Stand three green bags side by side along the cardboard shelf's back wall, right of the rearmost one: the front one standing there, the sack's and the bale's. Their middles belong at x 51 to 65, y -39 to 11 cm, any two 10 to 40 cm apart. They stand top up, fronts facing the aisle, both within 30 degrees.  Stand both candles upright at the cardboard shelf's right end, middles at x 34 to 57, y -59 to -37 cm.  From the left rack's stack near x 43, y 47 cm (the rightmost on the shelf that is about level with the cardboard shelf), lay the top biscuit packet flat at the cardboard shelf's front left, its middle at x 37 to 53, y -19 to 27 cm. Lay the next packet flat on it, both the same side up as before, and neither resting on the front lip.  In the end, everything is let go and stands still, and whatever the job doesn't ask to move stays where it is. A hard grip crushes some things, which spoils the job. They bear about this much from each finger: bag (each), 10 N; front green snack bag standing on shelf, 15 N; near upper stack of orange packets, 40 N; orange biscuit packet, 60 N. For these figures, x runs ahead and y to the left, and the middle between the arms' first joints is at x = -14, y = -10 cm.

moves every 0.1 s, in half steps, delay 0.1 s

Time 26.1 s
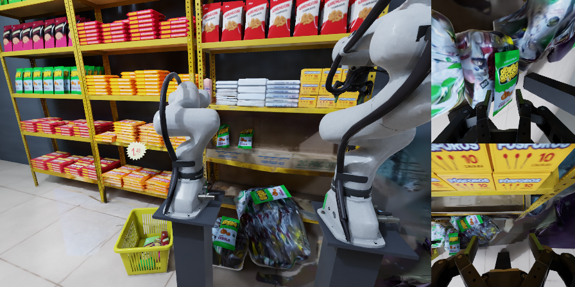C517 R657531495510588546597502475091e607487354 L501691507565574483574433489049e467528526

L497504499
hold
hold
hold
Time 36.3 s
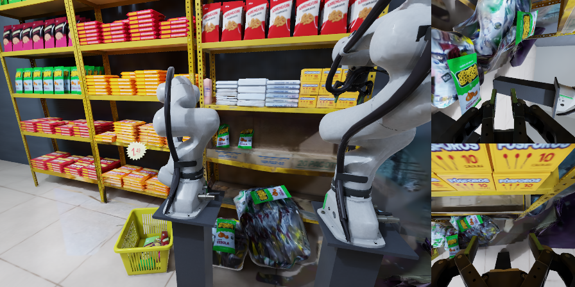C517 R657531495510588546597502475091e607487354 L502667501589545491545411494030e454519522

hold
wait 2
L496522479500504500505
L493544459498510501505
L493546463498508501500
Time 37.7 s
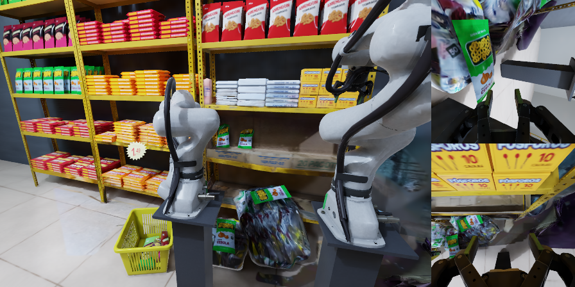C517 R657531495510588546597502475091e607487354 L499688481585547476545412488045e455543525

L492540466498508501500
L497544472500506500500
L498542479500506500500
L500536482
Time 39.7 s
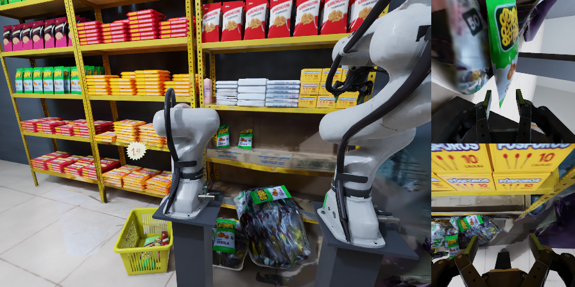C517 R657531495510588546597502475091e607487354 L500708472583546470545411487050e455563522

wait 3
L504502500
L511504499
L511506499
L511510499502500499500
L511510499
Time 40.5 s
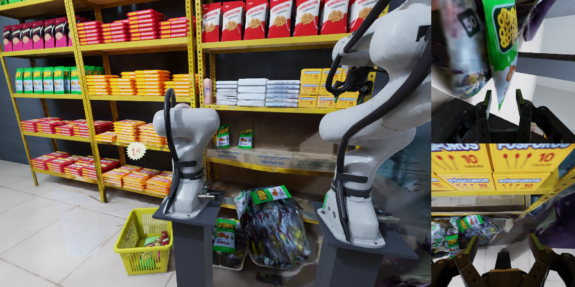C517 R657531495510588546597502475091e607487354 L502708471583546469544411486050e455563522

L511508499
L511506499
L513508500503498501500
L513508498e491508496
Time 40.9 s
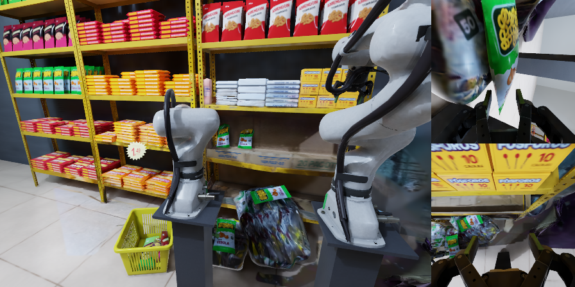C517 R657531495510588546597502475091e607487354 L504710472584546470544411486050e455565522

L512508496
L511508499
L508506498
L510508497
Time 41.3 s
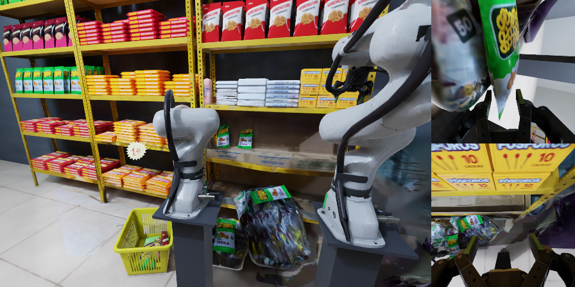C517 R657531495510588546597502475091e607487354 L506711471584546471544411486050e455566522

L513506498
L513506498
L513508500
L514508502
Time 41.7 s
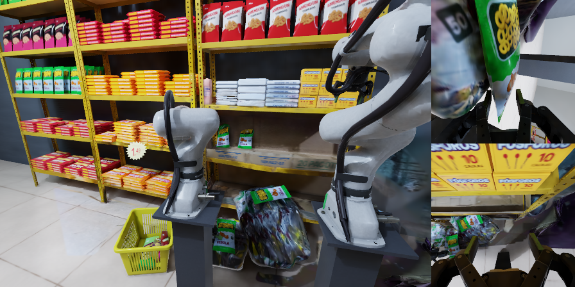C517 R657531495510588546597502475091e607487354 L508711470584546470544411486050e455567521

L500500500
L500500500
hold
hold
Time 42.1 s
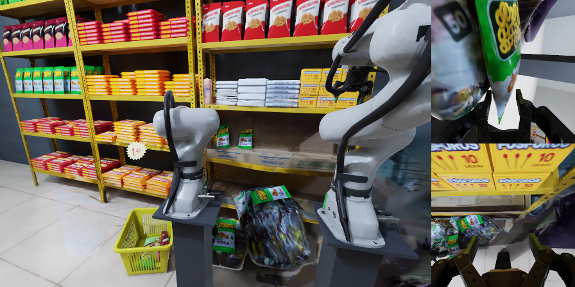C517 R657531495510588546597502475091e607487354 L508712470583547470544412486050e455567521

hold
hold
L505502497501500506500
L512506496499498512500
L510502497500500509500
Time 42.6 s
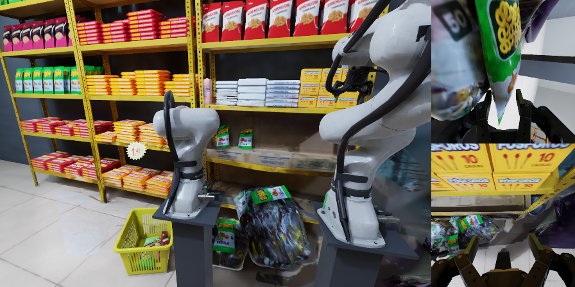C517 R657531495510588546597502475091e607487354 L509712470583549471547413486050e456567522

L509500500502500504500
L507502501502500504500
L513504500
L515504499500500504500
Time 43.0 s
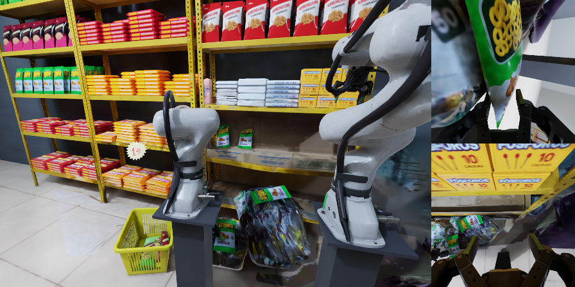C517 R657531495510588546597502475091e607487354 L511713469581552472550414485050e457566522

L510502502
L506502504
L502500504
L502500504
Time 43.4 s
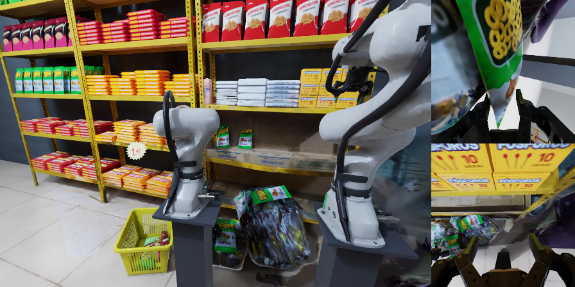C517 R657531495510588546597502475091e607487354 L512713469580553472551415486050e458566522

L502500504
L502500504
L502500504
L502500504
L502500504
L502494504498498496500
L502488504497498495500
L500482504492498488494
L497478504486496485494
L496480504484494481493
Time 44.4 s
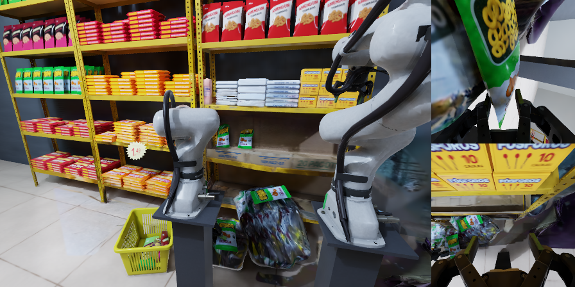C517 R657531495510588546597502475091e607487354 L513710470583548471547412490046e457566522

L495484498484496481500
L495494494489498487500
L496500496
L497500495
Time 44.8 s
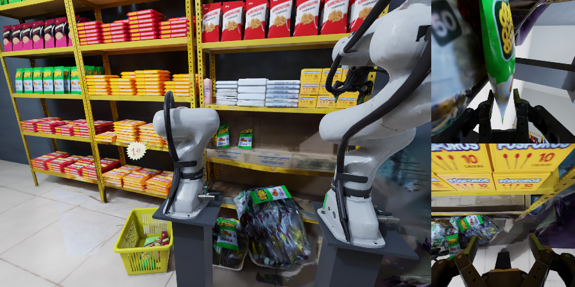C517 R657531495510588546597502475091e607487354 L512708471588536470537407499040e455569521

L498498492
L496498493
L497500495
hold
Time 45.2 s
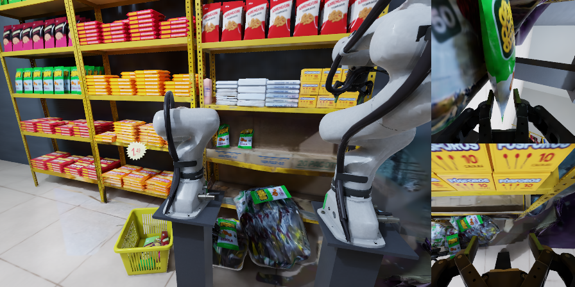C517 R657531495510588546597502475091e607487354 L512708470588536470537407499040e455569521

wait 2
L500498500498500501500
L501494502494498501500
L500496500496498500492
L500498500499500498492
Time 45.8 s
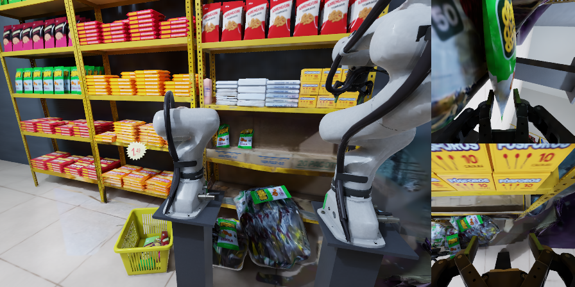C517 R657531495510588546597502475091e607487354 L512707470588536470538408501039e455568521

L500500500500500500494
hold
hold
hold
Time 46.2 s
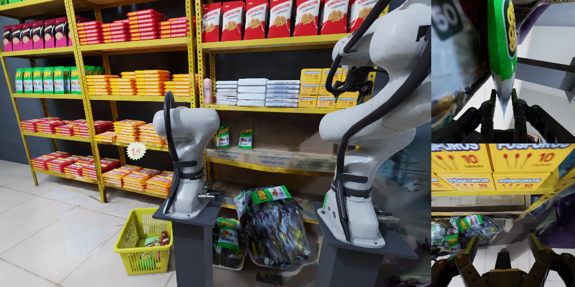C517 R657531495510588546597502475091e607487354 L512707470588536469538407502033e455568521

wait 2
L502498499500500500505
L502496499500500500505
L500496500500500500496
L498498501500500500494
hold
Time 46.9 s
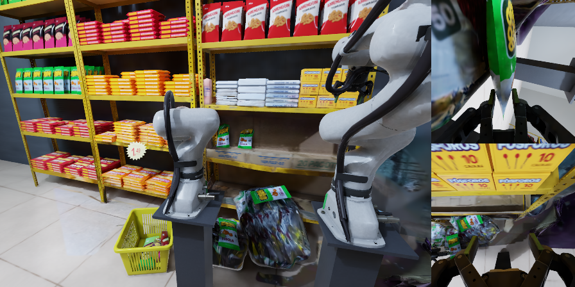C517 R657531495510588546597502475091e607487354 L513707470588535470538407502033e455568521

hold
hold
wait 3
L500498500500500500505
L500498500500500500505
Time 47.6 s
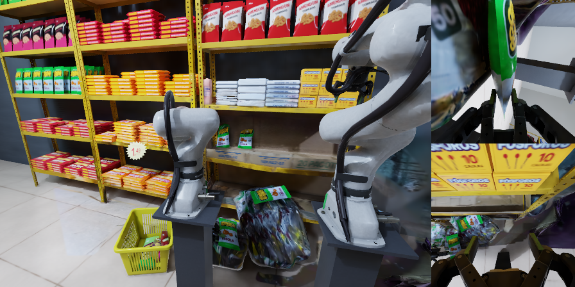C517 R657531495510588546597502475091e607487354 L512707470588536470538407502033e455568521

L500498500500500500496
L500500500500500500494
hold
hold
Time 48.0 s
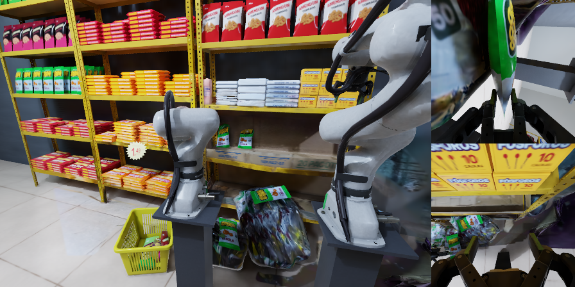C517 R657531495510588546597502475091e607487354 L512707470588536470538407502031e455568521

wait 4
L500498500500500500505
L500498500500500500505
L500500500502500499496
L501500502502500499494
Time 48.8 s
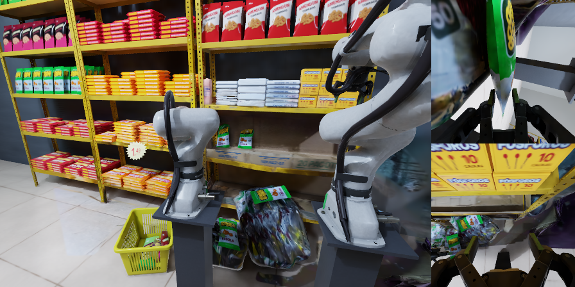C517 R657531495510588546597502475091e607487354 L512706470588535469538407502035e455568521

hold
hold
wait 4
L500500500500500500505
L500498500500500500505
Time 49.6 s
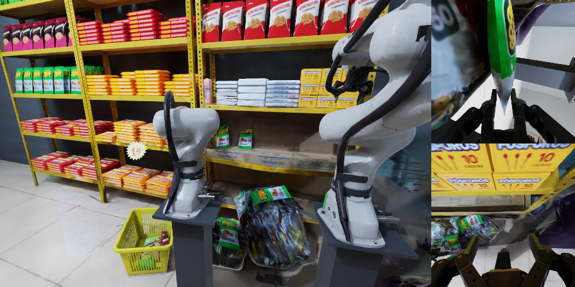C517 R657531495510588546597502475091e607487354 L513706470588535470538407501032e455568521

L500500500500500500496
L500500500500500500494
hold
hold
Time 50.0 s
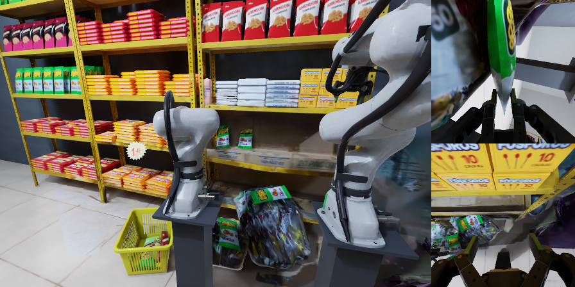C517 R657531495510588546597502475091e607487354 L513706470589535470538407501029e455568521

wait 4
L500500500500500500505
L500498500500500500505
L500500500500500500496
L500500500500500500494
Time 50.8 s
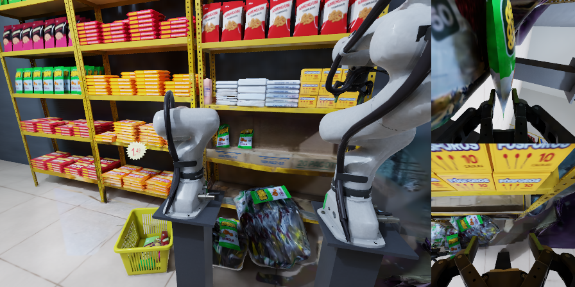C517 R657531495510588546597502475091e607487354 L513706470589535470538407501034e455568521

hold
hold
hold
hold
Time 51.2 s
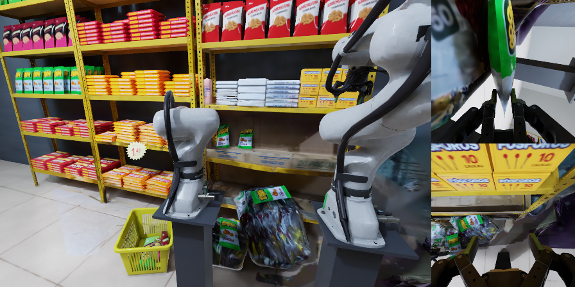C517 R657531495510588546597502475091e607487354 L513706470589535470538407501029e455568521

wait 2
L500498500500500500505
L500498500500500500505
L500498500500500500496
L500500500500500500494
hold
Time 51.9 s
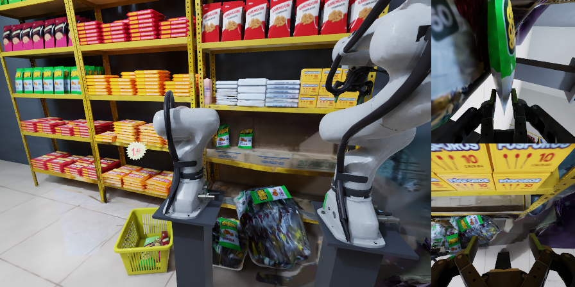C517 R657531495510588546597502475091e607487354 L513706470589535470538407501030e455568521

hold
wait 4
L497494504
L496486509
L495482516
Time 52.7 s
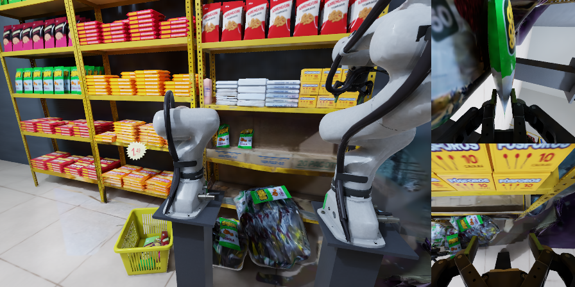C517 R657531495510588546597502475091e607487354 L512705471589536470538407501029e455567521

L496484520
L496490520
L497494517
L496496515
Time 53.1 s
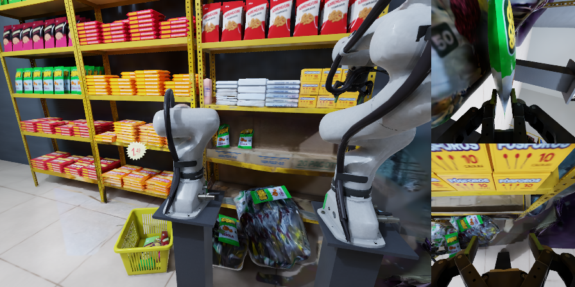C517 R657531495510588546597502475091e607487354 L512703475589536470538407501029e455564522

L497498508
L499496507
L499496512
L498496514
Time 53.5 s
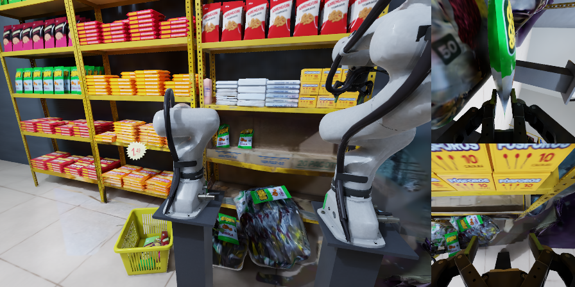C517 R657531495510588546597502475091e607487354 L511702477589536470538407501029e455563523

L498496514
L498498505
hold
hold
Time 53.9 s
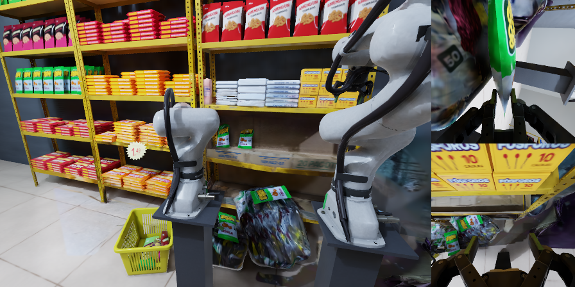C517 R657531495510588546597502475091e607487354 L511702479589536470538407501029e455562523

hold
hold
L485490501
L468480503
L458472505
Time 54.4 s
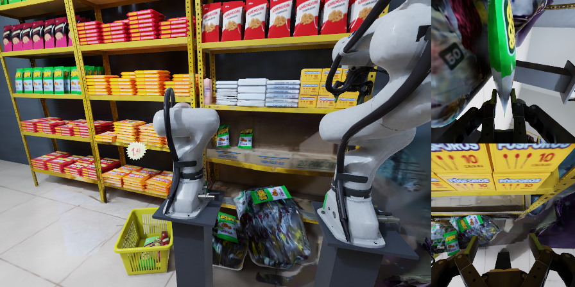C517 R657531495510588546597502475091e607487354 L508701479588536469538407501029e455560523

L460472504
L467466505
L470456508
L479434512
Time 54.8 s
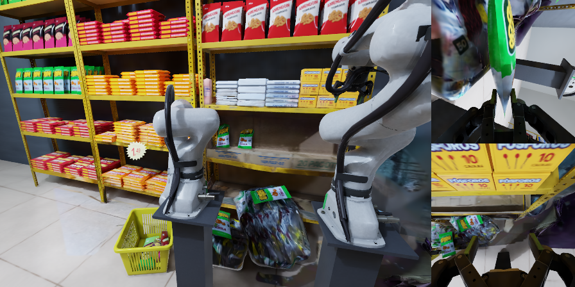C517 R657531495510588546597502475091e607487354 L501695480589535470537407501029e452554524

L486420512
L488414512
L487418513
L487420513
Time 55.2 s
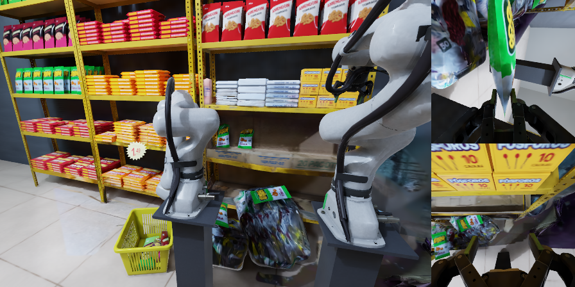C517 R657531495510588546597502475091e607487354 L497677484589535470537407501029e452537524

L486420512
L492452506
L497486499
L502508495
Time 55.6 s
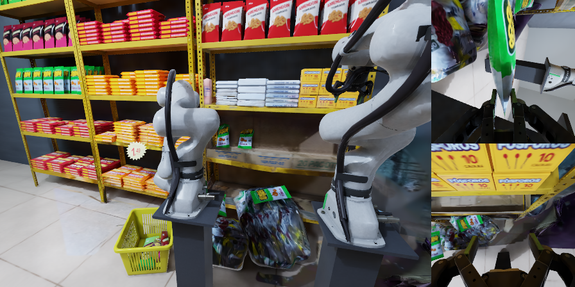C517 R657531495510588546597502475091e607487354 L495666486589535470538407501029e453525523

L502504499
hold
hold
hold
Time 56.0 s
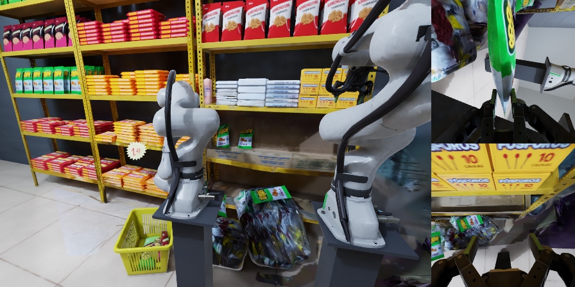C517 R657531495510588546597502475091e607487354 L495667485589535470537407501029e454526523

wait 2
L500498500e505498502
L505492502e520494504
L511482504502502499500e539488507
L517472507504502498500e563482509
L522466513505500497500e578478508
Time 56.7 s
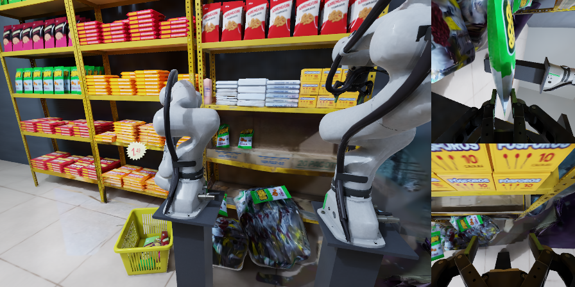C517 R657531495510588546597502475091e607487354 L497665486589535470537407500029e459524524

L528460520509500496500e591474504
L534454528513500496500e599470498
L543446537519500493500e610466488
L553440543522498491500e616462478
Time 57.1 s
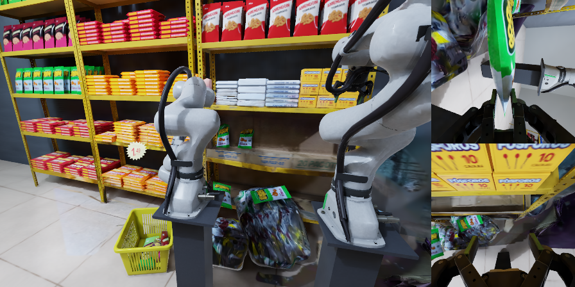C517 R657531495510588546597502475091e607487354 L504656491590534473533406492029e477518524

L561436550526498489500e616464469
L569432553530498489500e615460457
L577422556533498486500e609458446
L583416550536498482500e603462438
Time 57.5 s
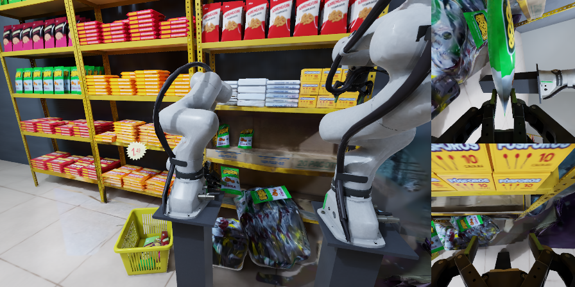C517 R657531495510588546597502475091e607487354 L518642503593531481525407473029e499510516

L586412547539500479500e593466431
L586408538538500477500e581466429
L584404530535500476500e568466426
L578404522533500477500e556468428
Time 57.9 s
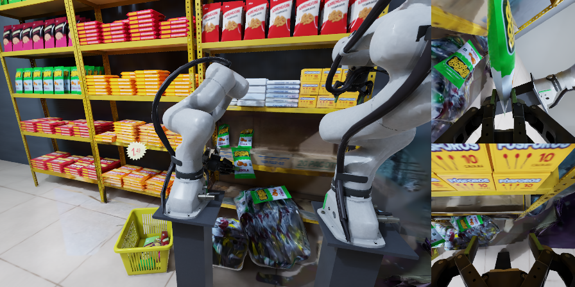C517 R657531495510588546597502475091e607487354 L537622512597519488510416447029e517502502

L569410513531500478500e547472432
L559420506525500479500e535476440
L545434500520500481500e524484454
L530450501515500486500e515488468
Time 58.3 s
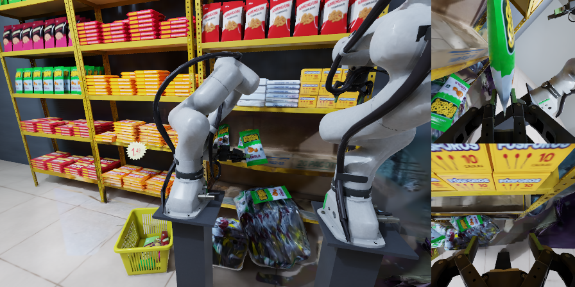C517 R657531495510588546597502475091e607487354 L551604514599505490497429430029e526496489

L516470501508500494500e508492480
L504490500e503496492
hold
hold
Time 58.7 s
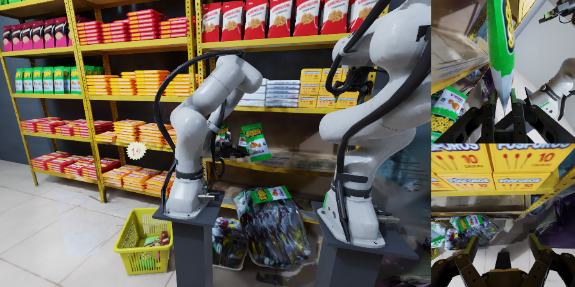C517 R657531495510588546597502475091e607487354 L555599514599501490493433426029e528494485

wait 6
L512490525504502504500
L527480549509504509500
L538474564511506513500
L522488531506502508500
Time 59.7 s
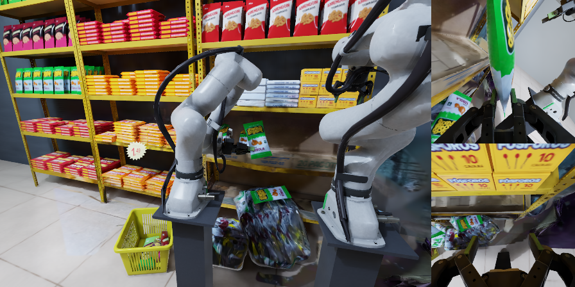C517 R657531495510588546597502475091e607487354 L558596521599506488495436423029e527491482

L523494529505500506500
L534490537507500505500
L553482552509502509500
L533490531505500506500
